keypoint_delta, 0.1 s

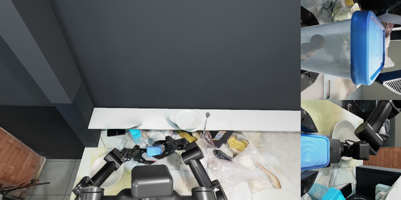R 46 1077 426, -83 55 0, -1 -2 100, 76. L 58 1202 424, 92 38 0, 0 0 -100, 66. Camera 1303, 2 76 65, 100 -3 0

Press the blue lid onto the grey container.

R500504499499499541500501459 L500500500500500541500500459
